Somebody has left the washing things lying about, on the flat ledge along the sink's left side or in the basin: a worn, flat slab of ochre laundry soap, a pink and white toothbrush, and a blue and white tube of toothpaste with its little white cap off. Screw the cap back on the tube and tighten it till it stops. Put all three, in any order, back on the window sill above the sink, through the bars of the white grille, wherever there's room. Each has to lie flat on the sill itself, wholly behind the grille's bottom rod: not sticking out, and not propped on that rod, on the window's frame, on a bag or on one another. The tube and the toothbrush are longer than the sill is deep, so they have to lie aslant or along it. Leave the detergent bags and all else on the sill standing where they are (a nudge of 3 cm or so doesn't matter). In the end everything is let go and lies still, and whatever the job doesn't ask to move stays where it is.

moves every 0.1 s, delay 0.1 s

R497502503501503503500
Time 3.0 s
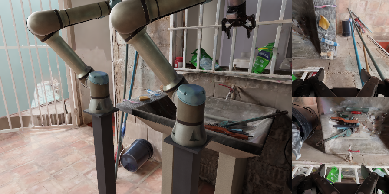C516 R618495507535587536423504564087 L475498621531587537421501562087

R494504507503506507500
R485509518504511512500
R479512526504513514500
R468519539504517517500
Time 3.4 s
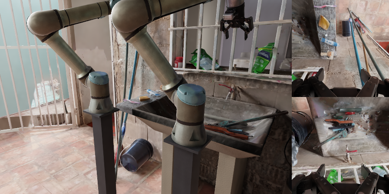C516 R614498511529588537429494570087 L475498621531587537421501562087

R463523545503518518500
R457527552502519518493
R457528552500518517493
R456528553499519515491
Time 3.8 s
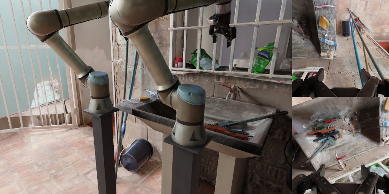C516 R601506527517592534450478584083 L475498621531587537421501562087

R457528553498518515500
R456527553497518513495
R457528553496518512500
R456528553495518510495
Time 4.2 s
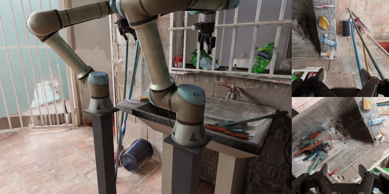C516 R585516546507595529475474593076 L475498621531587537421501562087

R457528553495518510500
R457528552495517509495
R457529552494517508500
R457529553494517506500
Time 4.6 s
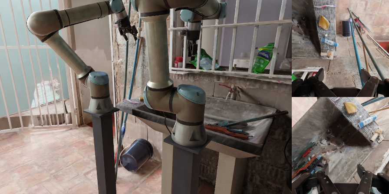C516 R569527565501598522499478598071 L475498621531587537421501562087

R457529553493518506500
R458530552493518504495
R457531552492517504495
R457531552492517502493
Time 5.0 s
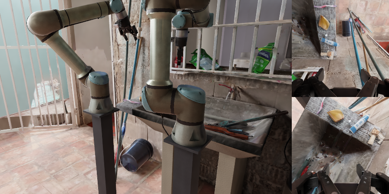C516 R554537584498599513522488597067 L475498621531587537421501562087

R457531552493517502500
R458532551493518500500
R457533550493518500500
R458534550492518499500
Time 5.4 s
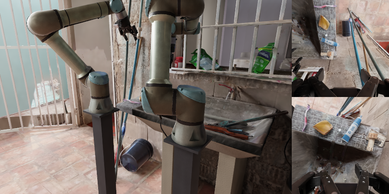C516 R539549602498600504543497590062 L475498621531587537421501562087

R458535550493517498500
R458536550493517496500
R458537549493518495500
R460538547494518494500
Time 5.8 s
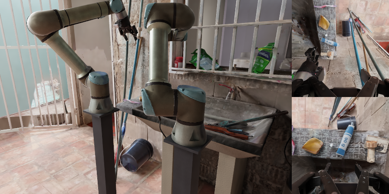C516 R524561620501600495562503579062 L475498621531587537421501562087

R462540545494518493500
R468537536496516493500
R474533528497514494500
R484525516498510496500
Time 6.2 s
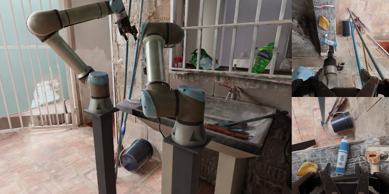C516 R511574636508599488578502563062 L475498621531587537421501562087

R489518511499507497500
R496509504499503498500
R498504502
hold
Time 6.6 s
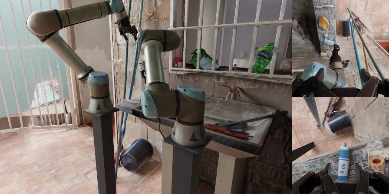C516 R507580639510598486582500557062 L475498621531587537421501562087

hold
hold
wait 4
R501509501
R502518502500501500500
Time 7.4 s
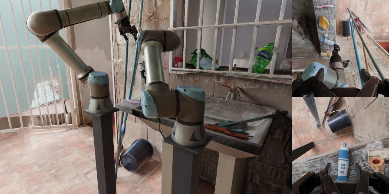C516 R507580639510598486582500557062 L475498621531587537421501562087

R503533504500502500500
R505540504500503500500
R504539503
R502532501
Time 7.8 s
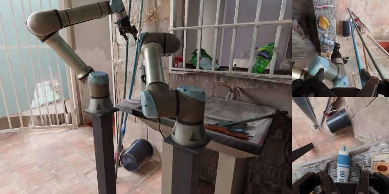C516 R508591641510598485583500555062 L475498621531587537421501562087

R501523500
R501518499
R501509500
R501505500
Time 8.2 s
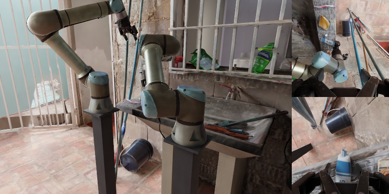C516 R508599641510598485584500555062 L475498621531587537421501562087

R501501500500500500460
R501500500500500500460
R501500500500500500460
R501499501500501500460
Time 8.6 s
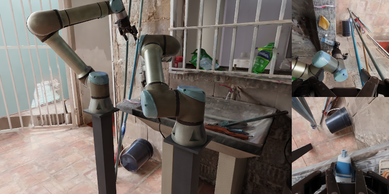C516 R508600640510598485584500555039 L475498621531587537421501562087

R501500500500501500464
R501500500500500500464
R500501499500500500464
hold
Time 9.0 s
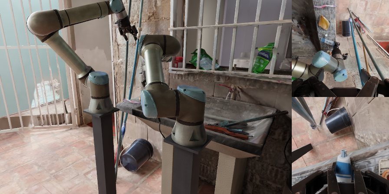C516 R509600641510598485584500555036 L475498621531587537421501562087

hold
hold
R502492498501501501490
R504484496502502502490
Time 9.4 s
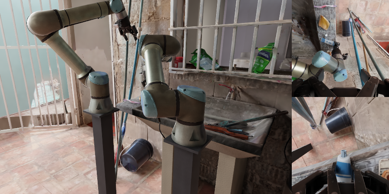C516 R509600640510598485584500555036 L475498621531587537421501562087

R510470490505505504490
R514462487508507506490
R521455480514511510490
R525453477518514513490
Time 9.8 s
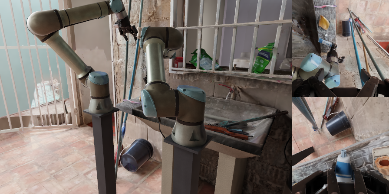C516 R512590637504600492587501549036 L475498621531587537421501562087

R533454469525518516490 L503506499499503502500
R537455467529520518490 L507513499497505505500
R540462462533520519490 L516529497495509508490
R541464463535518518490 L521541496494510509490
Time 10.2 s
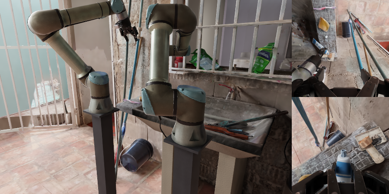C516 R524575626485596524595507530036 L476501620529589534424500565087

R543470461537515516490 L529555494494512510479
R545472461538514514490 L532563493493513511487
R547477459539510510490 L534568493493513511479
R549478458539508507490 L533569493493513510489
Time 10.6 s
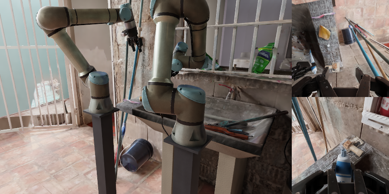C516 R540564612477570568597515517036 L486520618522595523435496576066

R547484460535505503490 L532569494493512510481
R544489463530503501466 L531570493493512510490
R535494470523501498468 L529570494493511509484
R530496474518500497469 L528571494494511508494
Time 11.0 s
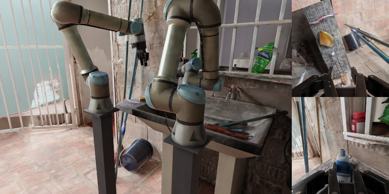C516 R556559598480534592598511517031 L498545616513598512447496585046

R520498483512500498469 L525571495494510508494
R515499488508500498490 L523572494494510508500
R506500495503500499490 L516563496494508506500
R503500498 L512556497495507505500
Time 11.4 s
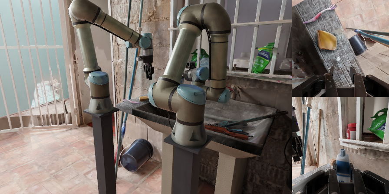C516 R564558592481521596598505518031 L507570614504600504459498591040

L506538498497504503500
L503528499498503503500
L501512499
L500506500
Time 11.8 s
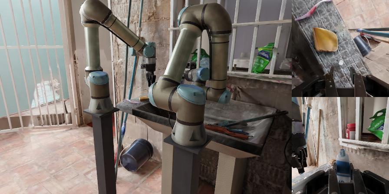C516 R564558591481521596598505518031 L509583614500600500464500593040

hold
hold
L500501500500505500500
L500502500500511500500
L500504500500522500500
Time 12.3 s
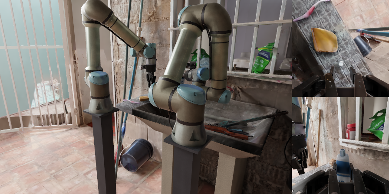C516 R564558591481521596598505518031 L509584614500600500467500594040

L499507499500529500500
L499509499500541500500
L499510499500547500500
L500511500500552500500
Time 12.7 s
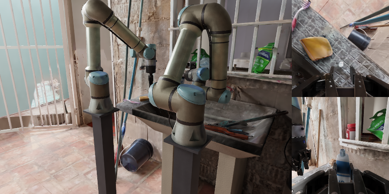C516 R564558591481521596598505518031 L509586614500600500506500600040

L500511499500552500500
L500512499500545500500
L499512499500539500500
L499519500500521500500
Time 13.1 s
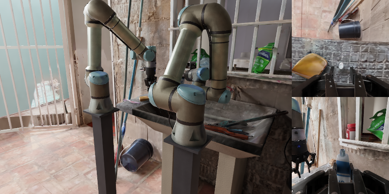C516 R564558591481521596598505518031 L509590613500600500563500578040

L499524500500510501500
L499524500
L499519500
L500510500
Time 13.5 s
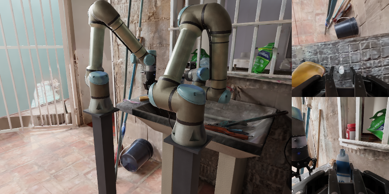C516 R564558591481521596598505518031 L509597614500600500573500569040

L500505500
L500501500500500500460
L500500500500500500460
L500500500500500500461
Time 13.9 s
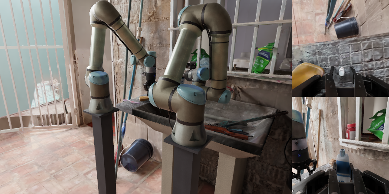C516 R564558591481521596598505518031 L509599614500600500573500569032

L499501499500500500477
L500501500500500500484
L500501500500500500484
L500500500500500500484
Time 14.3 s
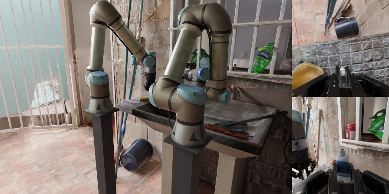C516 R564558591481521596598505518031 L509599613500600500573500569017

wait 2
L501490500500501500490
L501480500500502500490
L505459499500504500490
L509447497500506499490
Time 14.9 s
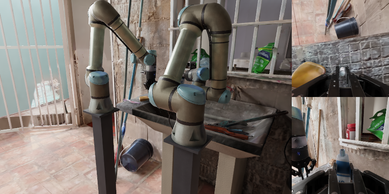C516 R564558591481521596598505518031 L509595613499600500574501567017

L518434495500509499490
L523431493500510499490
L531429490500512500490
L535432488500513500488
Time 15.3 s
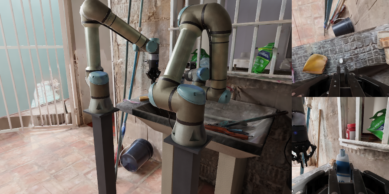C516 R564558591481521596598505518031 L515573611500600500581501559009

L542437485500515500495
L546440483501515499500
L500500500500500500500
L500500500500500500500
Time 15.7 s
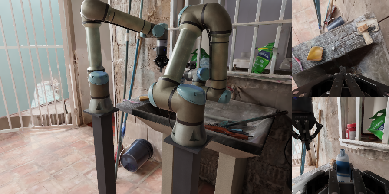C516 R564558591481521596598505518031 L529551606500600500589500545000

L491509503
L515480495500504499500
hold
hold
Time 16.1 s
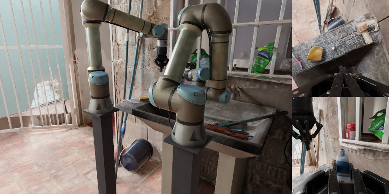C516 R564558591481521596598505518031 L528552607500600500589501546000

hold
hold
L496508502500500500514
L492516503500500500506
L483533506500499500519
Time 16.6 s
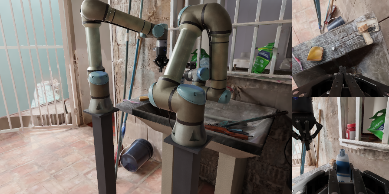C516 R564558591481521596598505518031 L528553607500600500589501546007

L478542508500498500508
L472555510500498500531
L471559510500498500519
L476557508500499500518
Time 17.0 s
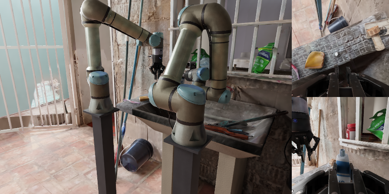C516 R564558591481521596598505518031 L520569610500600500588500548025

L483550506500499500509
L491535503
L494525502
L497511500
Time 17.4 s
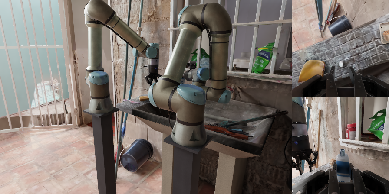C516 R564558591481521596598505518031 L514586612500600500587500549038

L498505500
hold
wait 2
L500509500500498500500
L500519500500496500500
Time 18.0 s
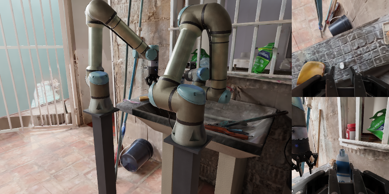C516 R564558591481521596598505518031 L514588612500600500587500549038

L500527500500494500500
L500527499500495500500
L499523499500497500500
L499519499
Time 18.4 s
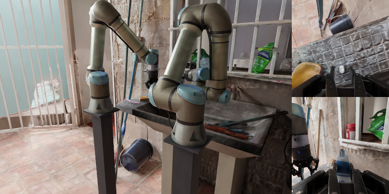C516 R564558591481521596598505518030 L514596612500600500584500554038

L500511500
L500505500
L500501500500500501462
L500500500500500500462
